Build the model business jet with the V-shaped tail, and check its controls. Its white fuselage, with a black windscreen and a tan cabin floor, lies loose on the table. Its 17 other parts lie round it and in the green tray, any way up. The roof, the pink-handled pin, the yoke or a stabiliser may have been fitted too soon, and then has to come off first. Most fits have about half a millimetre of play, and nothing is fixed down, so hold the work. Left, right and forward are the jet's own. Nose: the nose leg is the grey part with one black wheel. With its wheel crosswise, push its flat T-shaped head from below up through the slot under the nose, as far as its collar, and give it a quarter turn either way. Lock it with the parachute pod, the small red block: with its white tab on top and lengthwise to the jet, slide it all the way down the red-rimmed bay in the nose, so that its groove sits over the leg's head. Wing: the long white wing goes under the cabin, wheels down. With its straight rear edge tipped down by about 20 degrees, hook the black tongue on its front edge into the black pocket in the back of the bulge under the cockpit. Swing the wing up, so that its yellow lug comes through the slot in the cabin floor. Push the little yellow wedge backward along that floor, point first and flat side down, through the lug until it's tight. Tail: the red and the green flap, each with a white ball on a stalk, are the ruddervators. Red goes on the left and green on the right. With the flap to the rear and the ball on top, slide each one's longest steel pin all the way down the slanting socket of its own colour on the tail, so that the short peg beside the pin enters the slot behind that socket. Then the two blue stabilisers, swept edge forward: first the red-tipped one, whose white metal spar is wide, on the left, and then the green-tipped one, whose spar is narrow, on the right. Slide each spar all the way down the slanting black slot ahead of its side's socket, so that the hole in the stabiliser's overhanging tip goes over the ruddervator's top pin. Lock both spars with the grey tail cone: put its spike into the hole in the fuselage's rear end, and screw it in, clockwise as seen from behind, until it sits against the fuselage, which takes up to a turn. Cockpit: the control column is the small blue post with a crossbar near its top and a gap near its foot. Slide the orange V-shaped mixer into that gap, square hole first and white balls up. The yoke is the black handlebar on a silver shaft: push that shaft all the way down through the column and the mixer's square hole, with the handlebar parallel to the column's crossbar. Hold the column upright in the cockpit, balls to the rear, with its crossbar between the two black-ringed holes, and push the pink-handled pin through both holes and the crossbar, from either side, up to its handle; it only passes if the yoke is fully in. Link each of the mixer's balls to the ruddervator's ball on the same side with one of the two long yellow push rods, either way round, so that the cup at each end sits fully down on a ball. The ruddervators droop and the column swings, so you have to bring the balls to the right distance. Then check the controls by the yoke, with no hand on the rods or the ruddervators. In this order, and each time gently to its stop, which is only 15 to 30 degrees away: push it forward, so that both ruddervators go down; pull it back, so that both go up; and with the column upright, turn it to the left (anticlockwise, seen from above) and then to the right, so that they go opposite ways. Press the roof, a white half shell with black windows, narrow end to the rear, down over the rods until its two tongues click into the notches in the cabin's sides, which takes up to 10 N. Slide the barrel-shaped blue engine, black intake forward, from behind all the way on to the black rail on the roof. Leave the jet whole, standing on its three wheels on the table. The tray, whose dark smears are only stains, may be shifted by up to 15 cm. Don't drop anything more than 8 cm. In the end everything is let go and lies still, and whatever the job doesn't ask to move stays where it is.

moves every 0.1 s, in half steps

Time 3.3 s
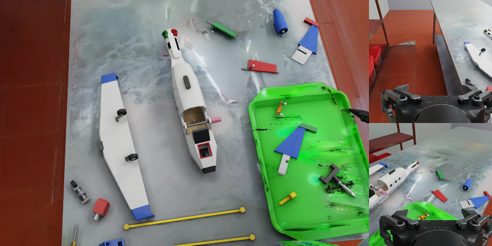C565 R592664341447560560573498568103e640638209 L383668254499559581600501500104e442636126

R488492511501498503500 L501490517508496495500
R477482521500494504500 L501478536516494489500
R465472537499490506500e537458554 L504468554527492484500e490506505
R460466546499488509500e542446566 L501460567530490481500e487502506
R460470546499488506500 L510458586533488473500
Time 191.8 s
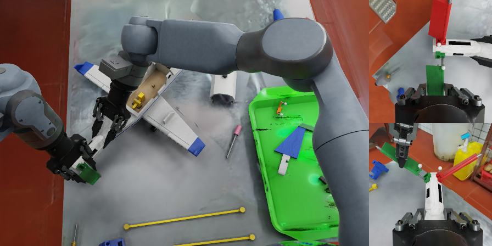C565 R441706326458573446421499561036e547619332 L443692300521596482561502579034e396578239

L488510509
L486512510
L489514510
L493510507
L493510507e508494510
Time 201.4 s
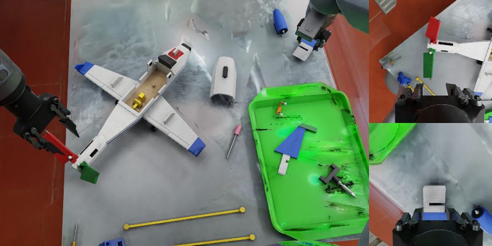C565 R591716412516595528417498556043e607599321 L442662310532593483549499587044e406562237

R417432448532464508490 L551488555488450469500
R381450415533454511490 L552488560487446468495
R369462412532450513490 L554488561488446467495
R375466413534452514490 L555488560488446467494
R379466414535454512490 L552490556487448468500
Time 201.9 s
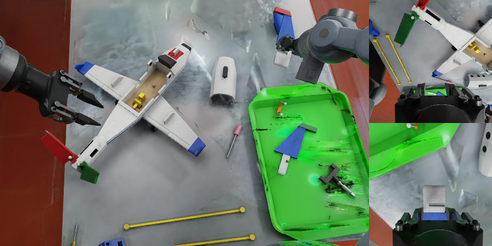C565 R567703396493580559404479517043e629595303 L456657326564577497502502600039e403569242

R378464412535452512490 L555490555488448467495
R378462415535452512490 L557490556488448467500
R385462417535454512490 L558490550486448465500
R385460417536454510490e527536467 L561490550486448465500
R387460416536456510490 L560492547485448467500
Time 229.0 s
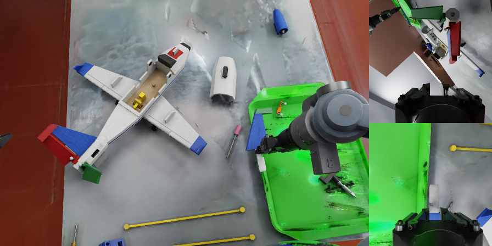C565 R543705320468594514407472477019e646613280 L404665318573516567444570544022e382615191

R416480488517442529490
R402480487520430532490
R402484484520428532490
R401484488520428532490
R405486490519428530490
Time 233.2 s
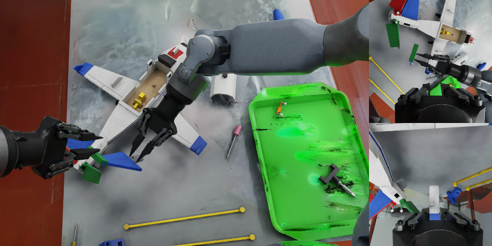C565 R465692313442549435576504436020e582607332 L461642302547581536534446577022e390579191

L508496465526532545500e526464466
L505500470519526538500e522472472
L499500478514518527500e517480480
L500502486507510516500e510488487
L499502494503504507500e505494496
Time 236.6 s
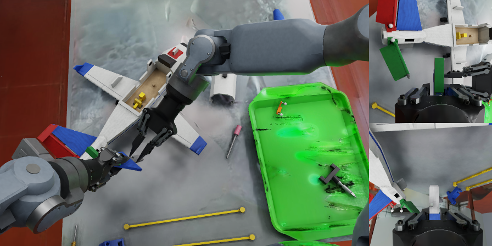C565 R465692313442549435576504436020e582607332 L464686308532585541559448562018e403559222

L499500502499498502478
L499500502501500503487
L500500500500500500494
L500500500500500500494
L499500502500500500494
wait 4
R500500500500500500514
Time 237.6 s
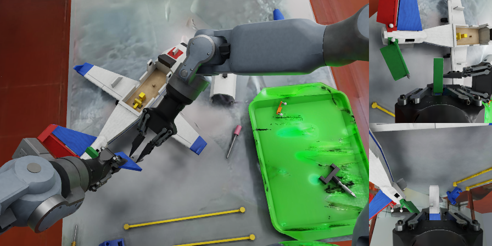C565 R465692313442549435576504436020e582607332 L464686308532586541559448562007e403558222

R500502500500500500513
R500502500500500500512
hold
hold
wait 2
R511490509
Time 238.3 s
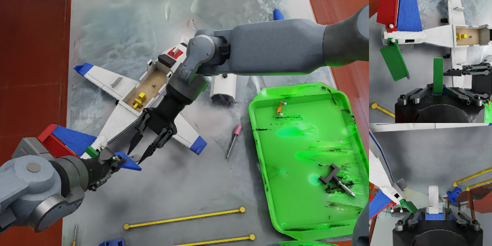C565 R466692313443549435577504436032e582607332 L464686308532586541559448562007e404558222

R520482522
R531462538 Le534468517
R535450543 Le545458523
R532420543 L494474499503482502494
R530398540 L491446499507462500494
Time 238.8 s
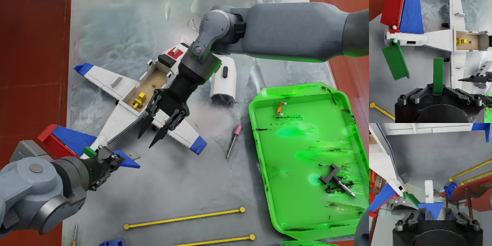C565 R473679320443549434577504436032e588602330 L463683309527585545552447567007e409553224

R520406532 L493444496513440498494e522470453
R515428521 L492456495515422498494e515484488
R510454511 L496482483510426499494
R506468509 L501496484510436499494
R503486502 L500504488510438499494
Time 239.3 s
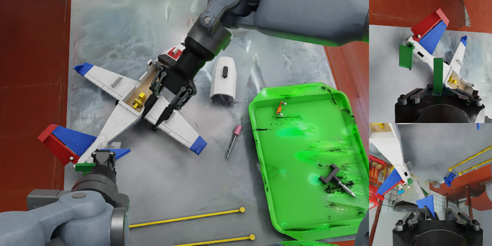C565 R476666324443549435577504436032e592595328 L459675310491578562500438578007e412552227

R502494504 L501504491510438499494e572486620
R502496501 L492498497512432500494e627460621
R502496501 L484496499513420501494e660454618
L475522499518404502494e677490652
L472550499521392504494e671538672
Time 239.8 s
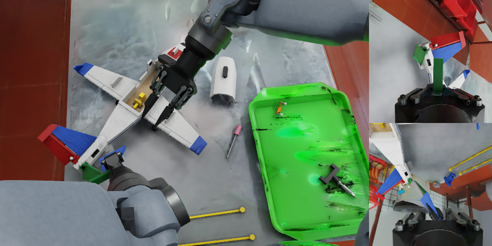C565 R476665324442549435577505436032e592595328 L457678309463575555460433563007e432549251

L466566502516414505494e612570654
L468570511510442506494e549586618
L487540513503482502494
Re496490500 L494510506
Re496490500
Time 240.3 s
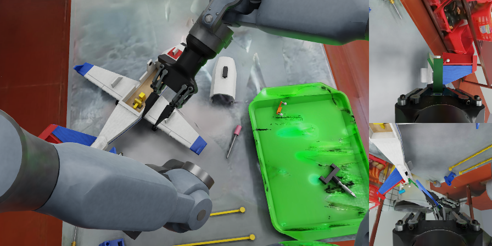C565 R476665325442549435576504435032e592594327 L452688311445571544444429543007e443560270

hold
hold
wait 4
L495504504
L493508507
L493512507e461532509
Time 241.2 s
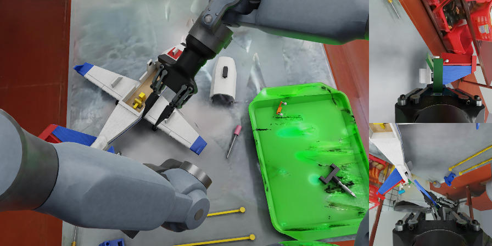C565 R476665325442549435576504436032e592593327 L451688312444570545445428543007e442561271

L493514507e454536509
L495516504
L494512506
L495508504
L497504501e488508500
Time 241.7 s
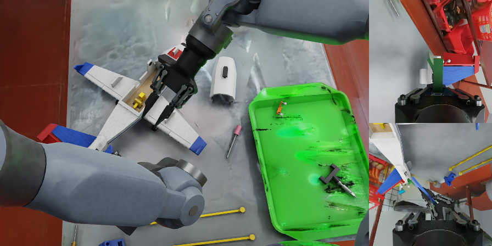C565 R476665325442549435576504436032e592593327 L449691313445570545445429543007e437566272

Le488508500
hold
hold
hold
L496506502
L491512506500502500494
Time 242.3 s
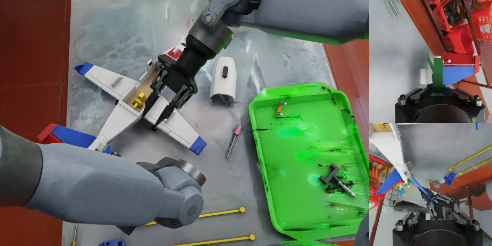C565 R476665325442549435576504436032e592593327 L449691313445570545445429543007e435567272

L486516508
L485516509
L485516509
L485516509e482524506
L488518509499500502494e485526509
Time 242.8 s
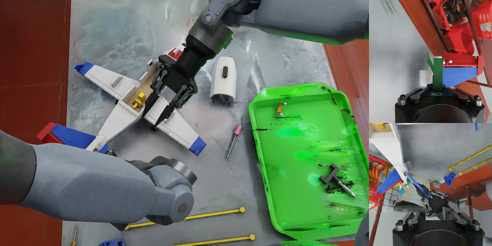C565 R476665325442549435576504436032e592593327 L445695316445570546445428543007e432571273

L489518510498498503494
L489518510
L489518510
L490518508
L490520508
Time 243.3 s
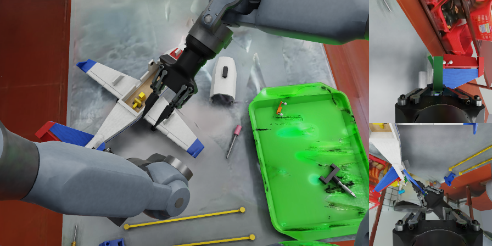C565 R476665325442549435576504436032e592593327 L442698318443569545446428543007e431574275

L496514507e488518504
L501508503e491514504
L503506502
L506504501
L506504501
L506504501
L506504501
L506504501
L506504501
L505504503
L506504501
L506504501
L506504501
L511496497
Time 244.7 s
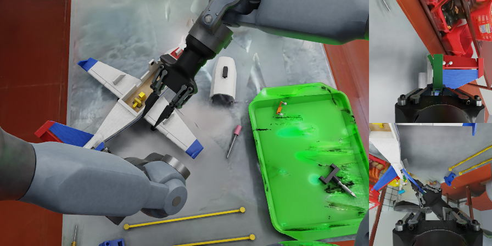C565 R476665325442549435576504436032e592593327 L441699318443569544446428543007e430576275

L516490493
L521484489
L523482486
L517488492
L508496498
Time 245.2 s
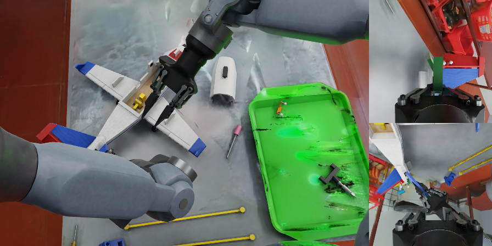C565 R476665325442549435576504436032e592593327 L444696316443570544446428544007e431574274

L504498500
L504498500
L504498500
L504498500
L504498500
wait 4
L499504506498498503494
L495508508494496506494
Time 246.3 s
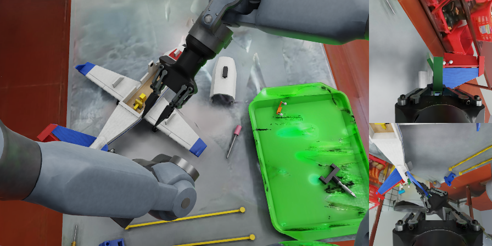C565 R476665325442549435576504436032e592593327 L445696316442569543446428544007e432573275

L490508508497498501494
L488508504500502496494
L488510500501504494494
L490510496501504494494
L493512496499500497494
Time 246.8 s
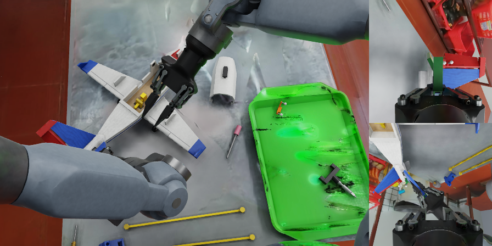C565 R476665325442549435576504436032e592593327 L443697318445570546446429545007e429574273

L495514497498498503494
L497516501496494507494
L498516503496492507494
L495514504500496504494
L495516504
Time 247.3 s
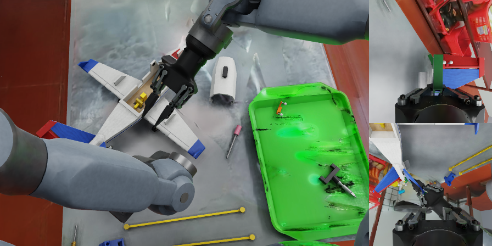C565 R476665325442549435576504436032e592593327 L442699318441568543448427544007e432576276

L494516499504504498494
L492512497505506496494
L496510495500502496494
L498504496496500495494
L499504497
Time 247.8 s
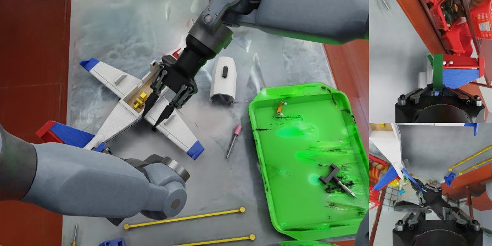C565 R476665325442549435576504436032e592593327 L441700319444569546447427544007e430576275

L499504497
L500506496
L500506496
L500506496
L499506497
L499504497
L499504497
L499504497
L499502497
L499502497
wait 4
L503496495
L508490491
L511486490
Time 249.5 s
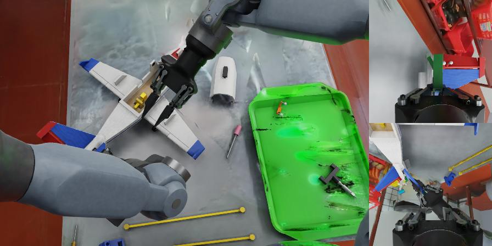C565 R476665325442549435576504436032e592593327 L442699318444570545446428544007e429575275

L512484489
L509488494
L506492499
L500496500
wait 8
L499504506498496503494
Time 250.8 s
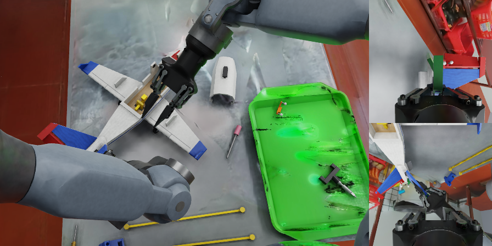C565 R476665325442549435576504436032e592593327 L444697316444569545447428545007e430574274

L498510511493494507494
L494510510494498501494
L490508508500502496494
L491510504501504494494
L490510501503504495494
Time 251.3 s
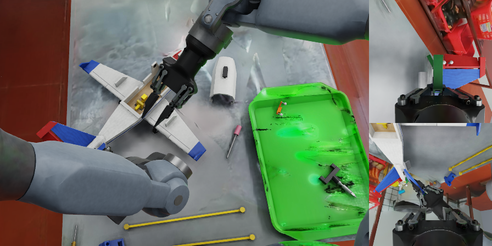C565 R476665325442549435576504436032e592593327 L442699318444570544447429546007e430575275

L493510503
L497512501499498502494
L500512504499494506494
L501512506497494508494
L500508504
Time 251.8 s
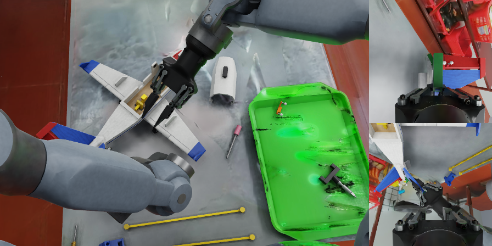C565 R476665325442549435576504436032e592593327 L441700318441568543448427545007e432577277

L500506504501502498494
L501504503503504495494
L500504500503506495494
hold
hold
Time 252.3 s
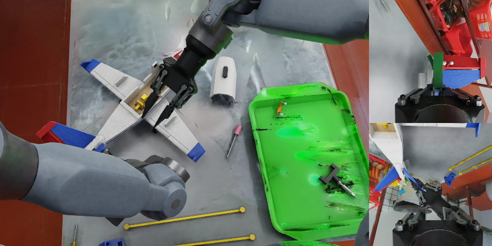C565 R476665325442549435576504436032e592593327 L441700318443569545448427545007e430577276

hold
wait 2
L507496497
L510490495
L510492495
L506496499
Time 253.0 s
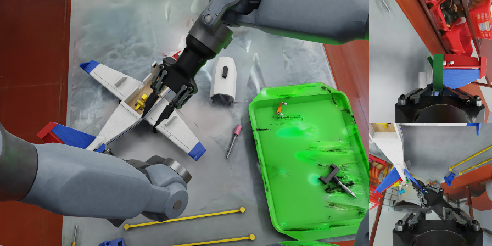C565 R476665325442549435576504436032e592593327 L442699318444569546448427545007e430576275

hold
hold
L501502503499498502494
L499506506497496505494
L493506507499500502494
L491506506500504496494
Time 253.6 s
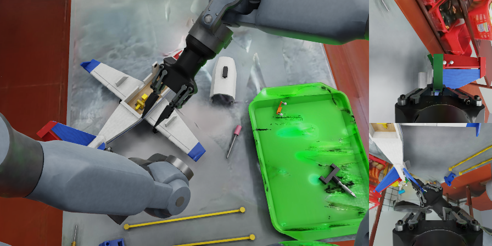C565 R476665325442549435576504436032e592593327 L442700319443569545448427545007e431576276

L490506501501504494494
L491504499503504495494
L494504501503502499494
L496506502500498504494
L500508504499494506494
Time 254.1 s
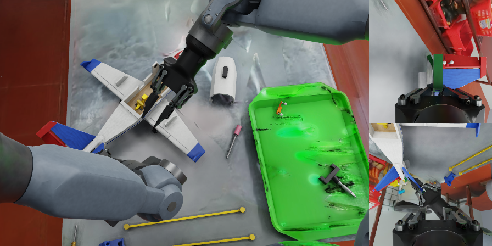C565 R476665325442549435576504436032e592593327 L441701319444569547448427545007e429577275

L500508507497492508494
L500506504500498504494
L500504504503502499494
L499502502503504495494
L498502499503504495494
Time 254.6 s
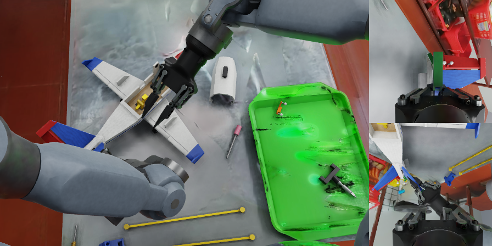C565 R476665325442549435576504436032e592593327 L440701319443568546449427544007e430578276

hold
hold
hold
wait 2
L498502503
L496506507501502503494
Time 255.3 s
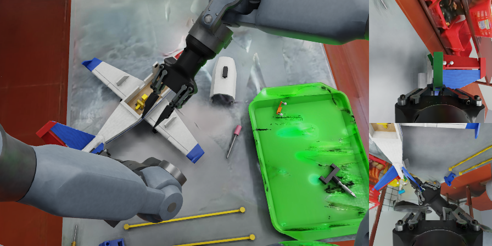C565 R476665325442549435576504436032e592593327 L440702319444568548449426544007e428578276

L494506506500504500494
L492506505500504496494
L493506500501504494494
L491504499503506495494e467508482
L496506500501502498494e480514495
